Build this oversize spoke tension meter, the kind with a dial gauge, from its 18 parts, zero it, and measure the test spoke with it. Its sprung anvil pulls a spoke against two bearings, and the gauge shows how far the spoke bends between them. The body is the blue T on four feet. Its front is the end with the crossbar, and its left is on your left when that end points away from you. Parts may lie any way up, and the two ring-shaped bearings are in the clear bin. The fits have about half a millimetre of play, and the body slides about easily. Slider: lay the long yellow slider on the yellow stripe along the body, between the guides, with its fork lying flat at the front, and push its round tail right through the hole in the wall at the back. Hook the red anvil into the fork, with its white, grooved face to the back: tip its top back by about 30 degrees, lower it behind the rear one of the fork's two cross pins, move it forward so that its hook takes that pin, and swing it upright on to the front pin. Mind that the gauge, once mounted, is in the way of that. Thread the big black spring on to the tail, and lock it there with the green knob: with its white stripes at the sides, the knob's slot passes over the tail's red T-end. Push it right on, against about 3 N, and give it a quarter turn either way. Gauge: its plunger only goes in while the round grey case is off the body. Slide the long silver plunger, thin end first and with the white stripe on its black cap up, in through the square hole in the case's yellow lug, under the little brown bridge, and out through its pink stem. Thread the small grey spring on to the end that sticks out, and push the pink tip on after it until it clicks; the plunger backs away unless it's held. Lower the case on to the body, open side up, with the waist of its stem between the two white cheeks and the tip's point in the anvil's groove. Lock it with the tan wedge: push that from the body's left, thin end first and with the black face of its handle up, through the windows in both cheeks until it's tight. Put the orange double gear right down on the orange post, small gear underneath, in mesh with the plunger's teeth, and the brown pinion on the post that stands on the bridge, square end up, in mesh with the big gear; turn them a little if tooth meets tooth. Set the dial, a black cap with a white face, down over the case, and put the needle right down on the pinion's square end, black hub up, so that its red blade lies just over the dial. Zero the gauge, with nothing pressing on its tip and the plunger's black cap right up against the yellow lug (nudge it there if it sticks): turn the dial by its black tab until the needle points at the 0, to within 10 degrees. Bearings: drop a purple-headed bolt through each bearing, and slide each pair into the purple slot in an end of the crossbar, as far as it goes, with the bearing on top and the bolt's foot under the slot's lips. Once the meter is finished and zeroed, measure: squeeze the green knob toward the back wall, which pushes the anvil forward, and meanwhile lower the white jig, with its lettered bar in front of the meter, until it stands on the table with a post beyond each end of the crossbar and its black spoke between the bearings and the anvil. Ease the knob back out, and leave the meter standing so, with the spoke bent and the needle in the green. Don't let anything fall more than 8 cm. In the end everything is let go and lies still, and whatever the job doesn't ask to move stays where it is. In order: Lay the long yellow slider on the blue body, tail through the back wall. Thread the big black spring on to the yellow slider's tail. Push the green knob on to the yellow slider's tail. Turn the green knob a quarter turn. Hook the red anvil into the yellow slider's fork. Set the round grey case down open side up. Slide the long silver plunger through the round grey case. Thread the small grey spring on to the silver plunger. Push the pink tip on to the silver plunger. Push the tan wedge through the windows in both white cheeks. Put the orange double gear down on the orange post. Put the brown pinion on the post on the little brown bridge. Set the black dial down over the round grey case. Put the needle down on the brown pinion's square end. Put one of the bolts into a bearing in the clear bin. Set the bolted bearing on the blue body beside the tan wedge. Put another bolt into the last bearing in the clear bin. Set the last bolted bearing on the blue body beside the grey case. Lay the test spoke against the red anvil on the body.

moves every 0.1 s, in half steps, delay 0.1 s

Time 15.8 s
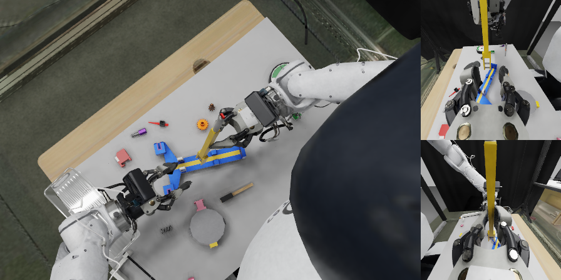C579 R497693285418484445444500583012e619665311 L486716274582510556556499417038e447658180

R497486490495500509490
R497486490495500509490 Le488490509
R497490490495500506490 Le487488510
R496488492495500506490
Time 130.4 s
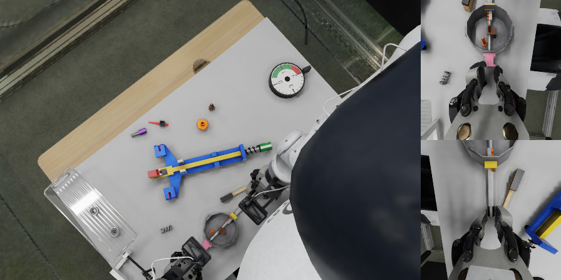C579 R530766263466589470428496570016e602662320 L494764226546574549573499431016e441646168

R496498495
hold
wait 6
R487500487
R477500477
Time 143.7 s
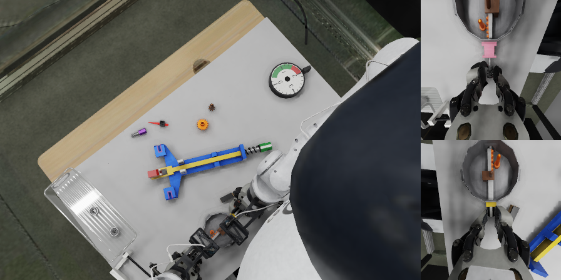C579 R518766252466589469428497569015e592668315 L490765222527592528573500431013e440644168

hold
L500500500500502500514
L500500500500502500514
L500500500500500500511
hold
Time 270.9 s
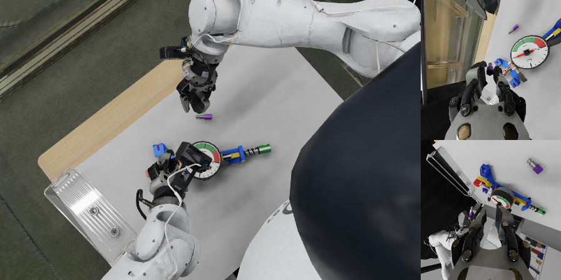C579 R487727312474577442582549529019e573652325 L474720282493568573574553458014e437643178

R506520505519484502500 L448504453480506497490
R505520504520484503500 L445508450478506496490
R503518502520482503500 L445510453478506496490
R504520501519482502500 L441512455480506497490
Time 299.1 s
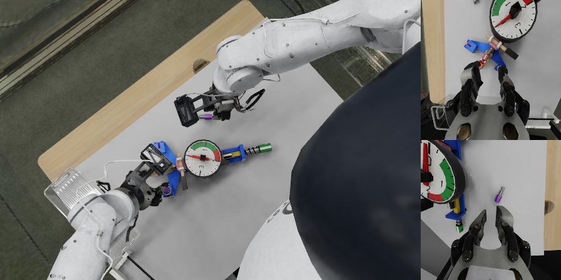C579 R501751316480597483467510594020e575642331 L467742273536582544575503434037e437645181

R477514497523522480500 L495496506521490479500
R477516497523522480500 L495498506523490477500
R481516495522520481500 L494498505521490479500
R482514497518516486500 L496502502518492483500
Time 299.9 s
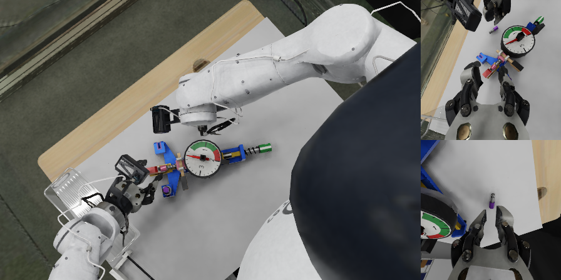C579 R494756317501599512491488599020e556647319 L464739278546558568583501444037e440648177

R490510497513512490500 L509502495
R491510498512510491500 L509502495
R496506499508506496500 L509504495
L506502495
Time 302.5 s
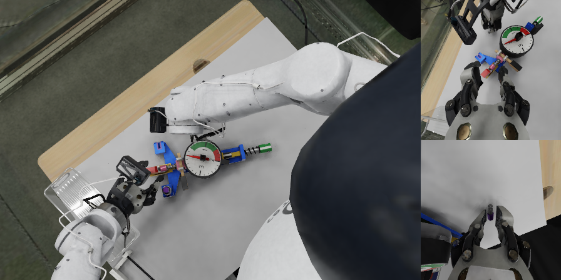C579 R493766319509598520498480598020e549655307 L465739277546557568583500444037e440649176

R498506499
hold
hold
hold
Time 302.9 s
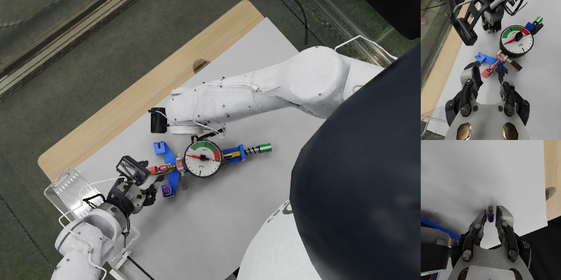C579 R493767319509598520498480598020e548655306 L465739277546557568583500444037e440649176

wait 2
R500500500500500500480
R500500500500500500480
R500500500500500500491
R500500500500500500491
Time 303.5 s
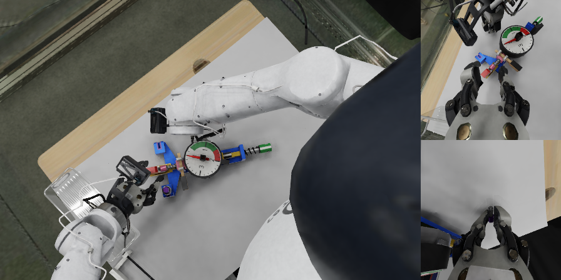C579 R493767319508598520498480598010e549655307 L465739277546557568583500444037e440649176

R500500500500500500491
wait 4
R500474500 L508488506503498515491
R500446500 L517478513507496530491
R492442501494510505491 L532468514510498533494
R486452495487518507491 L532468514510500533500
R487464490481526511491 L530470513510500533500
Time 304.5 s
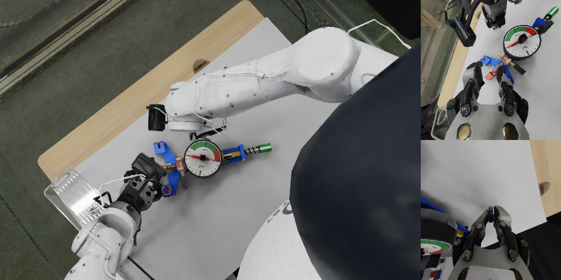C579 R493759317508598516503483599010e551651313 L468735280531562572582521447029e440647173

R486470489480530513491 L530470513510498533500
R486472492479530511491 L531472512508498532500
R484472488477530510491 L533470513508498532500
R484472488477530510491 L533470516510498533500
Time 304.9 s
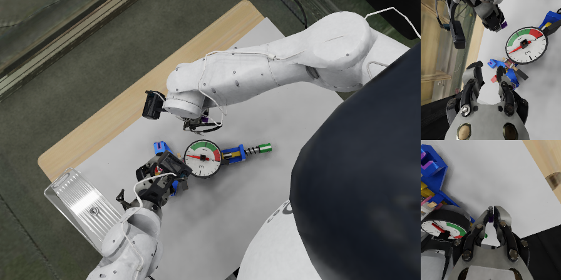C579 R490752314501600498527501596010e557650318 L473729283510563577573548451029e441648172

R485474486476530509491 L533470516510498533500
R488476486475530506491 L532472514510498533500
R488476486476530505491 L533472516510498533500
R488474486475530503491 L533474513508498532500
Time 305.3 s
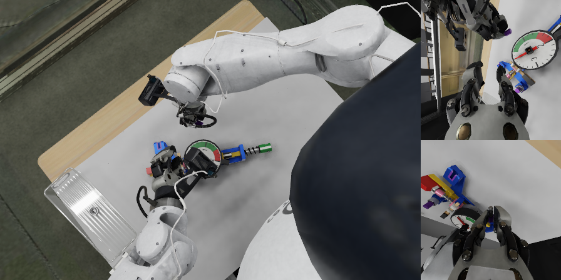C579 R487747311494598481546519587010e561651320 L478723287492557582558569457029e443653176

R487474487475530503491e522518501 L532474514508498532500
R489476489473530502491e520518497 L521486509504498518500
R488476486472530501491 L513498503
R489476489473528499491
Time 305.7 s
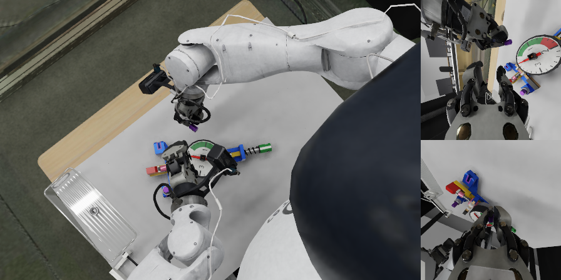C579 R484742307487593465562535570010e564653320 L482719289483553583548578460029e446657180

R489474489474528498491
R490476487472528496491
R488474486470528497491
R489476489471526495491
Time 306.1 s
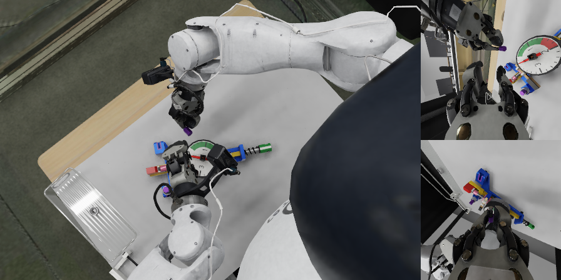C579 R481736304480584450575546547010e565655320 L482719289483553583548578460029e446657180

R487476487471526495491
R488476486472522494491
R491480488476518495491
R489482491481514495491
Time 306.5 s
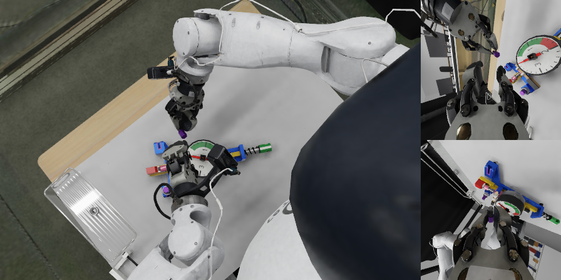C579 R479732301475574438583550526010e565656318 L482719289483553583548578460029e446657180

R494490495490508497491
R494492495491508498491
R495488494487510497491
R495488494485510496491
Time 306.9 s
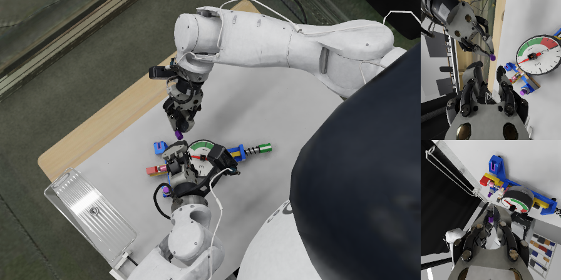C579 R478730300472570434585550516010e564657317 L482719289483553583548578460029e446657180

R493486492485510496491
R495488494488508496491
R497494498494504498491
hold
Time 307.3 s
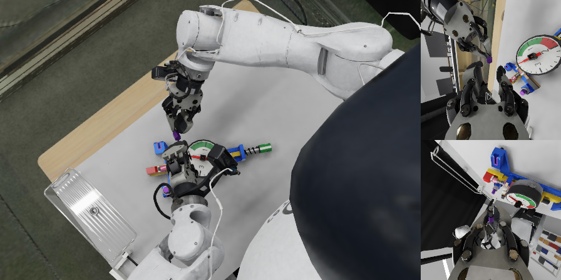C579 R477728299470565430587548508010e564657317 L482720289483553583548578460029e446657180

hold
hold
L496506512
L492514524500502500500
L491510528
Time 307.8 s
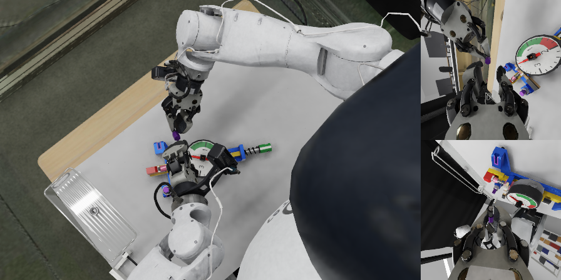C579 R477728299470565430587548508010e564657317 L482721290483553583548578460029e446657181

L489506524
L493504520
L494504518
L494502518
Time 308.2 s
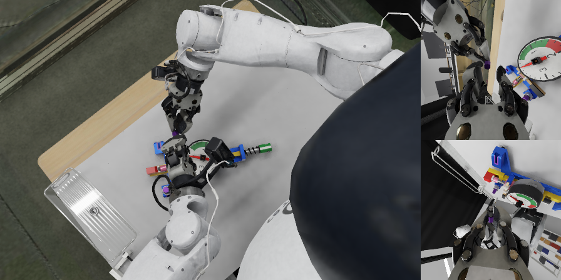C579 R477728299470565430587548508010e564657317 L481724294484553583548578459029e447659184

L495502516
L495502516
L495502514
L495498509
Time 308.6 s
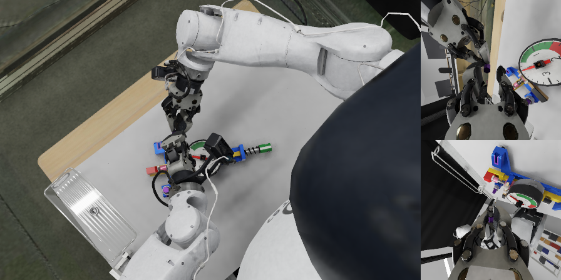C579 R477728299470565430587548508010e564657317 L481725296484553583548578459029e447660185

L495496506
L498494506
L498494506
L496494505
L496494505
L496496505
L498496503
L498494503
L498494503
L498494503
L499494504
L499494504
L498496503
L498496506
L498494506
L498496506
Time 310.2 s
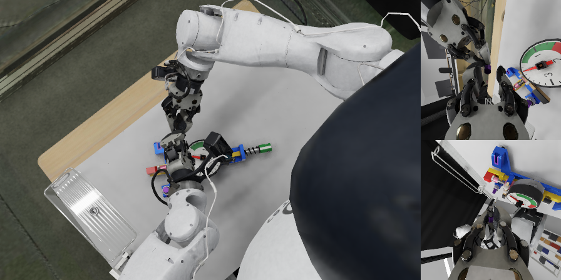C579 R477728299470565430587548508010e564657317 L480725296484553583548578460029e448660185

L498496503
L498496503
L498496503
L498496503
L498496503
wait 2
L502500501501502498472
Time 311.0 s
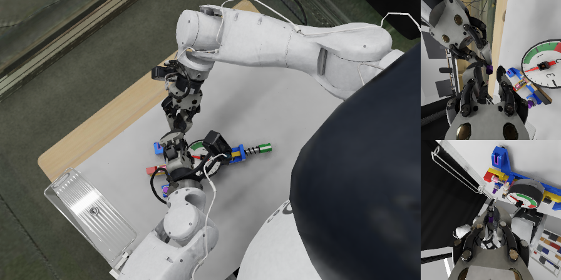C579 R477728299470565430587548508010e564657317 L480724297484553583548578460029e447659186

L500500500501502498472
L498502499500500500485
L498502499500498500487
L498502499500498500487
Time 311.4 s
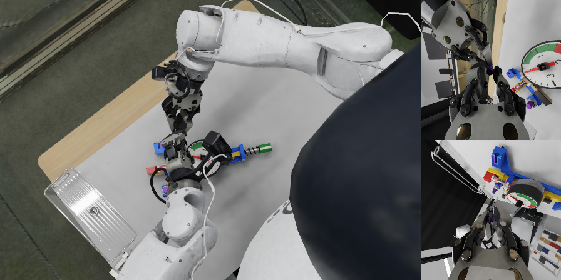C579 R477728299470565430587548508010e564658317 L480724297485552584548578460014e447659185

L498502499500498500487
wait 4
R500500500500500500514
R500500500500500500512
R500500500500500500509
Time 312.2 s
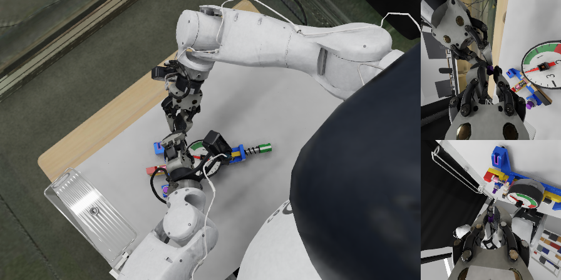C579 R477728299470565430587548508016e564657317 L480724297484552584548578460014e447659185

hold
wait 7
R509482522
R518462542
R514472538
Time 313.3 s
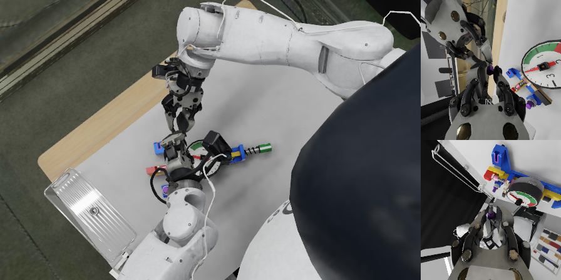C579 R479724303470565430587548507021e566657319 L480724297484552584548578460014e447659185

R528492519510500497508 L500492487
R548502509516502495508 L498484476497502500490
R563520500522504494519 L481482465489502494490
R565534484525502494515 L464480462483502492490
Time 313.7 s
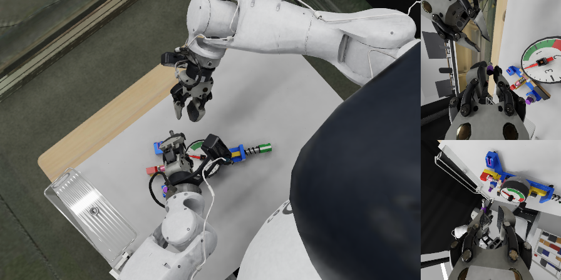C579 R486724306470573438589545510034e577657323 L479723292486556581550575456014e445656182

R562536475522502494509 L452472471485500493490
R561534476522502494516e569508502 L449478471483500492490
R564536479523502493515e566506500 L442484468480502490490
R564536479522502491509 L439486468482502491490
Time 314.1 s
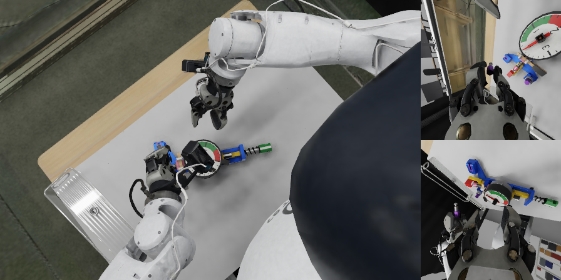C579 R499732303473584453591538516055e591659323 L469721284491569572555564446014e440647175

R561536476520504493516 L439494468482500491490
R563536477523504493515 L438504465479500491490
R565536477522502491509 L437506467480500493490
R565534482524500491516 L436508468480500493490
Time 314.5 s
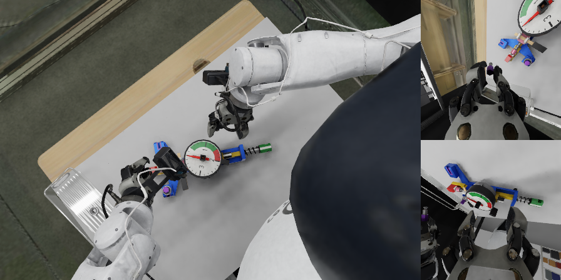C579 R510739299476592468593531518071e601658324 L458722276497579561559551437014e436638171

R565534482524502491515 L437514464479500491490
R564534479523502493509 L436514466480498493490
R563534480523502493516 L437518467480498493490
R565536474522502491515e519502495 L437520467479500491490
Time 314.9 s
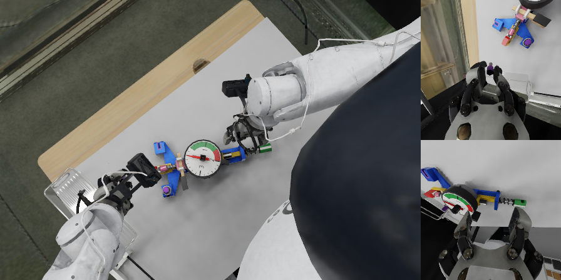C579 R521745297479597485595524520088e606656325 L448725269503587549561538431014e435634169

R565536474522502491509 L437522467479500491490
R539520482511500496500 L439526468480498493490
R515508487 L443530469482498491490
Re484480518 L446532469482500491490
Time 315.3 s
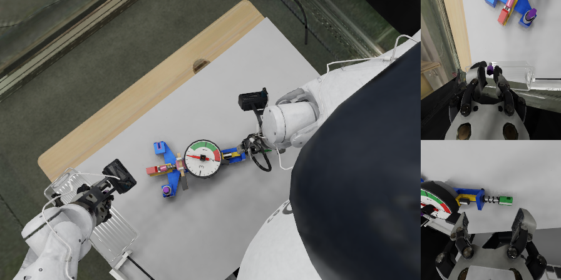C579 R530750293483598496596517521100e608657323 L437731262509593535563522426014e434633171

Re480476523 L448538470480500493490
R502500507 L451542472482498494490
R500500503 L457540474485498493490
R502500501 L471528482491500495490
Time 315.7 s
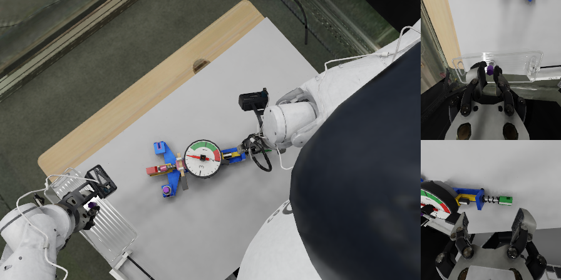C579 R530750293483598496596517521100e606653326 L426740255516596522564507424014e434636177

Re478478519 L482526491494500498490
Re473472522 L491528495
R500498507 L494528495
L495524494497500498490
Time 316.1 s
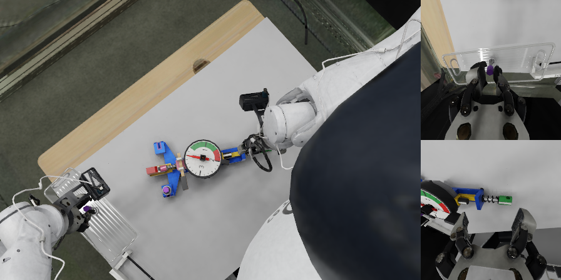C579 R530750293483598496596517521100e603651328 L423745254516597519564505424014e434638180

L498522493e496496522
Re477482513 L498516496e494490521
Re473476515 L492510497
R499498504 L493510500497500500490
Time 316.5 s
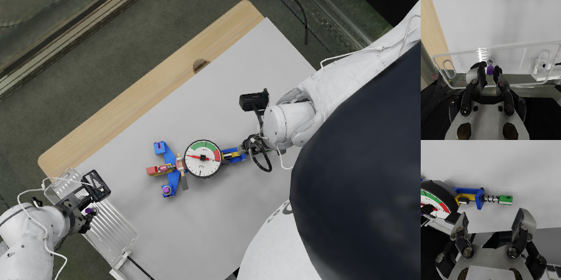C579 R530750293483598496596518521100e601649330 L423749253517597518564503424014e434639184

L496512499
L496510499
Re484488508 L497506498
Re484488508 Le497492508
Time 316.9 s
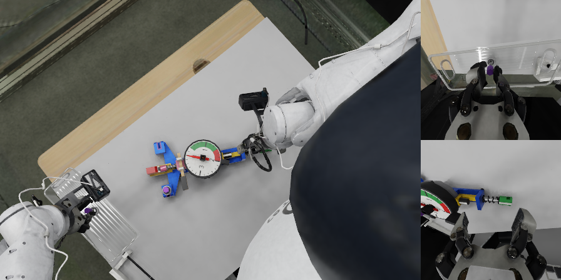C579 R530750293483598496596518521100e600647331 L422751253517597517564502424014e434639185

Le495492506
L499498502
L498496503
hold
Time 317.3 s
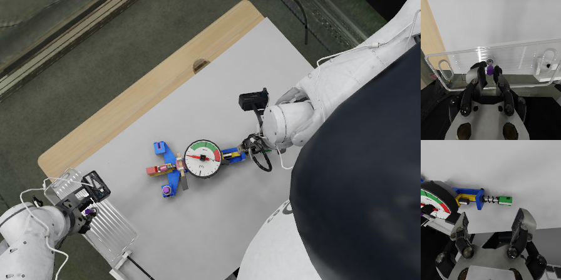C579 R530750293483598496596517521100e598646332 L422751252517597517564502424014e433639186

hold
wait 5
L500506500
L500512500
L500518500
